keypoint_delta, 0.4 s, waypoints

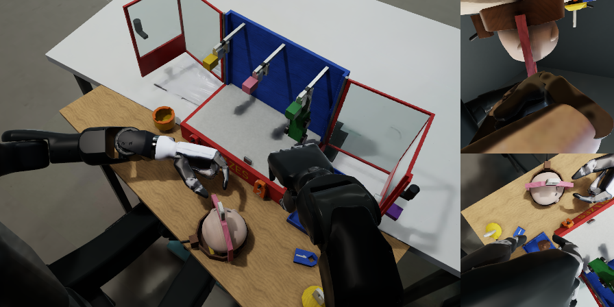R 82 592 305, -17 99 -4, -28 -1 96, 39, tips -22 102 165, -24 161 181, -27 98 112, -47 103 114, -63 103 107. L -32 719 372, 31 -18 -93, 93 -15 34, 32, tips 48 107 158, 49 163 163, 42 111 102, 62 113 95, 78 117 89. Camera 821, 0 84 54, 100 0 0

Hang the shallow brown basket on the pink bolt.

R500500500501500495499500505t500501500i500500500l500500500 L501510490495500498503498502t500499500i500500500
